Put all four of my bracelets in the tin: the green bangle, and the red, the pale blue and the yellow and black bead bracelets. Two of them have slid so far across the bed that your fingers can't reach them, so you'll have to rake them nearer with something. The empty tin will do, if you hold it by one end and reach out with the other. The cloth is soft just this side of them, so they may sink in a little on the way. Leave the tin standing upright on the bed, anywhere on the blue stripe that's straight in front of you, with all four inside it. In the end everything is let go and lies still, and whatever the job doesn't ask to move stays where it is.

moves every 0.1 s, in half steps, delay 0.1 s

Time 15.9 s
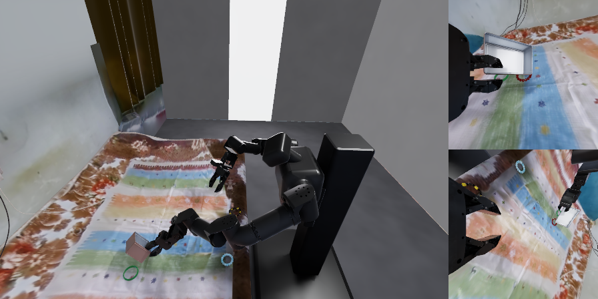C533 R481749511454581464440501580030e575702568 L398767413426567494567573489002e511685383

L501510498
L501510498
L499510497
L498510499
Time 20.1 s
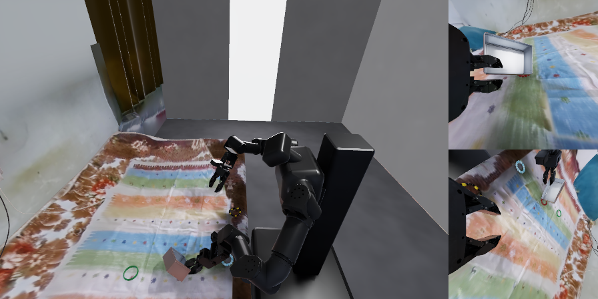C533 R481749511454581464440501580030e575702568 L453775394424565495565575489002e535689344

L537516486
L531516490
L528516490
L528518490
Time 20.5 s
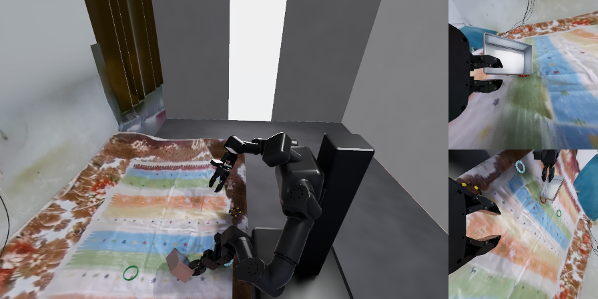C533 R481749511454581464440501580030e575702568 L457775393424565495565575489002e538689342

L528518490
L528516490
L528516490
L524516490
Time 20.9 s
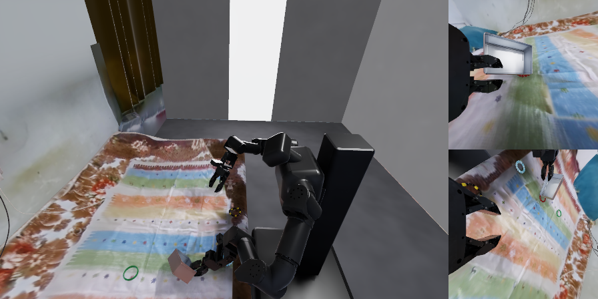C533 R481749511454581464440501580030e575702568 L459775392424565495565575489002e539689341

L520516493
L516516495
L515516494
L515516494
L500500500500500500499
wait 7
L496484500
L491466500
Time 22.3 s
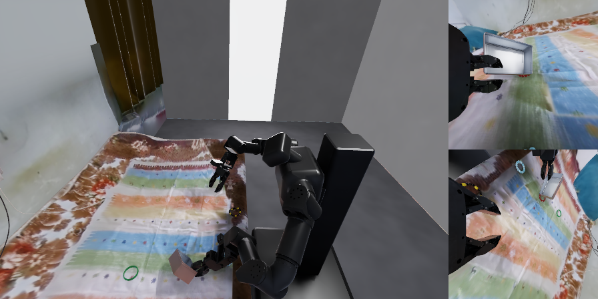C533 R481749511454581464440501580030e575702568 L460775392425566495566574489002e539688341

L454438497499498502499
L415416497500496504499
L374428492501492507499
L356458491502492505499
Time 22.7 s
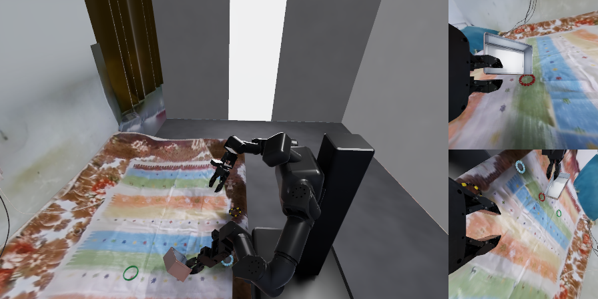C533 R481749511454581464440501580030e575702568 L448765391427568492568572491002e533683343

L351470488500490504499
L352470487500490504499
L351474488500490504499
L354478488500490504499
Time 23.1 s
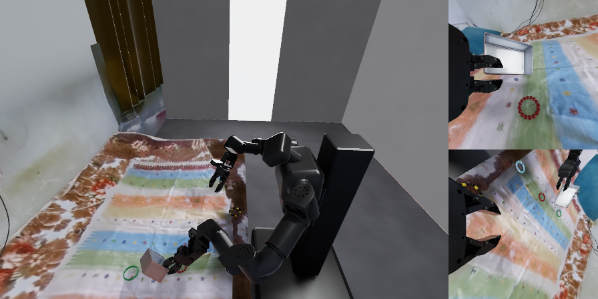C533 R481749511454581464440501580030e575702568 L420764388428568487569572495002e523682354

L373486489500492504499
L393494491500492504499
L429500493
L455500498
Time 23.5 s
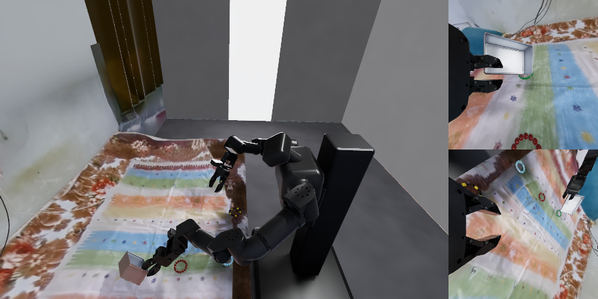C533 R481749511454581464440501580030e575702568 L400764386428568483569573499002e515682367

L478500499
L490496501
L495492502
L495492502
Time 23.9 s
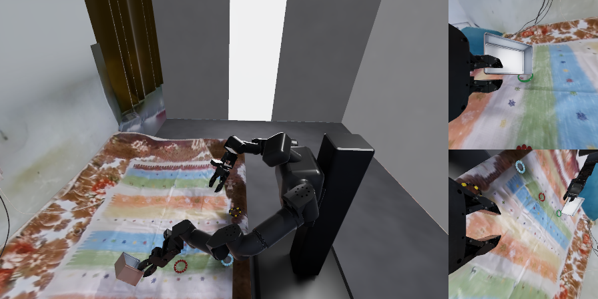C533 R481749511454581464440501580030e575702568 L398765386429568483569572499002e514683371

L493490501
L492490502
L495492502
L496496503
L497496501
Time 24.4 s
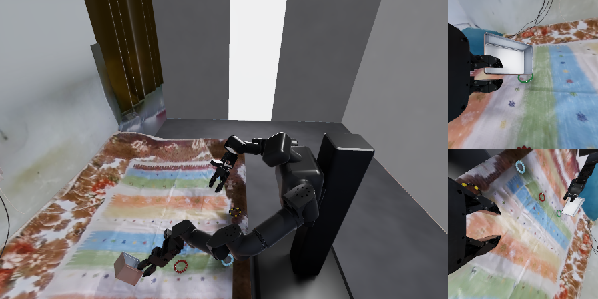C533 R481749511454581464440501580030e575702568 L398764386428567483568573499002e514683372

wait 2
L497504501
L497510501
L499514502
L502514501
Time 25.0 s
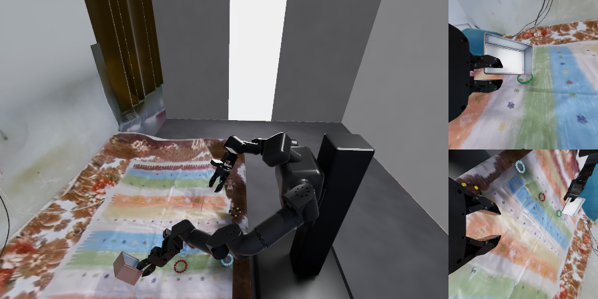C533 R481749511454581464440501580030e575702568 L397765386427567483568573499002e514684372

L502512501
L500514500
L499518502
L502512501
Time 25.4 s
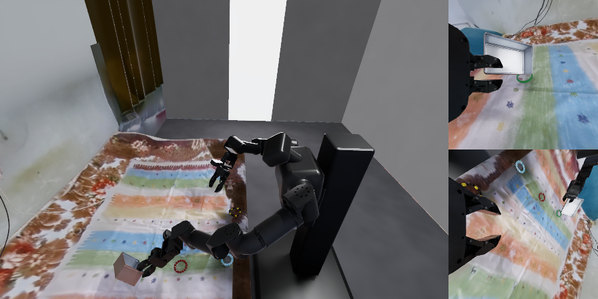C533 R481749511454581464440501580030e575702568 L396767386427567483568573499002e514685374

L502512501
L500514500
L502514501
L502514501
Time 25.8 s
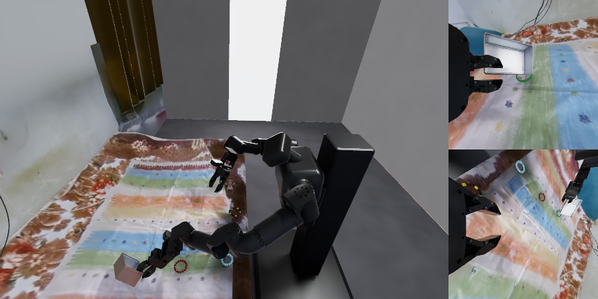C533 R481749511454581464440501580030e575702568 L396769387428567483568573499002e514686376

L502512501
L503512499
L503512499
L503510499
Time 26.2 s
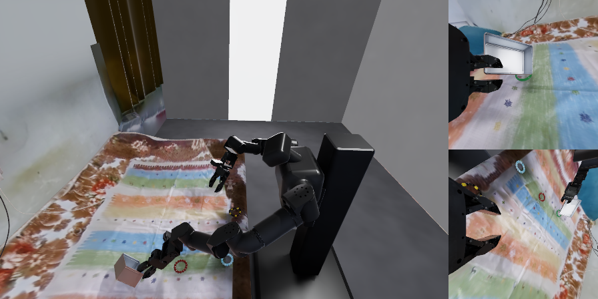C533 R481749511454581464440501580030e575702568 L396770386427567483568573499002e514687377

L504510502
L502510501
L502512501
L503512499
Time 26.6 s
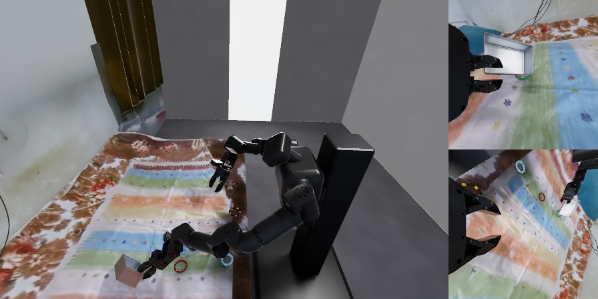C533 R481749511454581464440501580030e575702568 L396771387427567483568573499002e514688378

L503512499
L504512500
L504514500
L500500500
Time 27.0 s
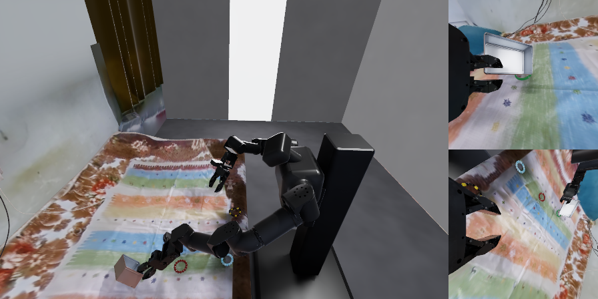C533 R481749511454581464440501580030e575702568 L395772387427566483567574499002e514688379

L500500500500500500499
hold
L503504499
L503506499
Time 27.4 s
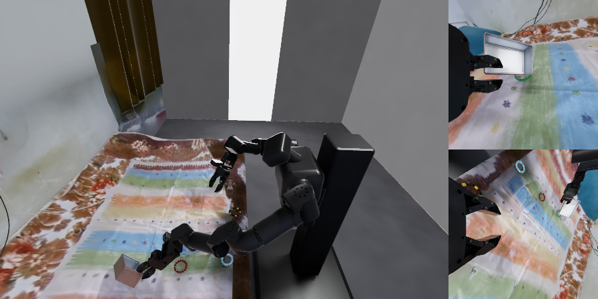C533 R481749511454581464440501580030e575702568 L395771387427566484567574499002e514688379

L503504499
L514504496
L523506495
L535508490
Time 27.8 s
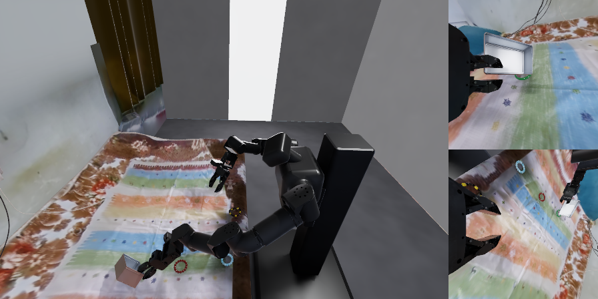C533 R481749511454581464440501580030e575702568 L397772386427566483567574499002e515688375

L544510490
L547510489
L549510490
L549510490
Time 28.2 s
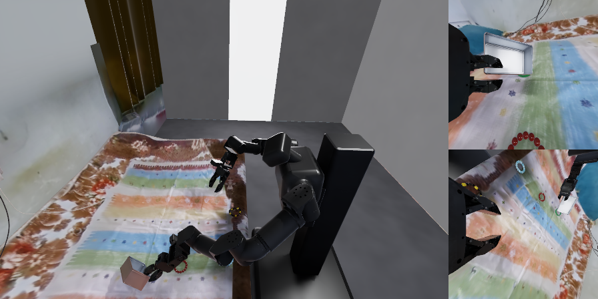C533 R481749511454581464440501580030e575702568 L406773384427566483567574499002e518688366

L549512490
L551512490
L554512489
L564514487
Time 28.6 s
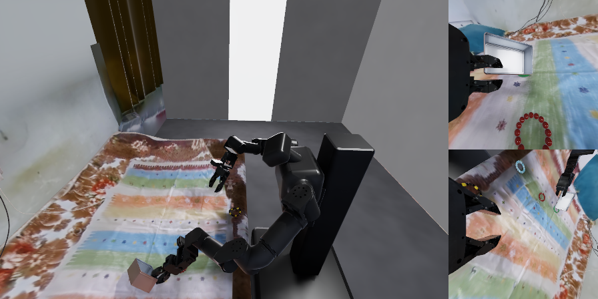C533 R481749511454581464440501580030e575702568 L416774382426565483567575498002e523688358

L572512485
L577510485
L578512484
L562512486
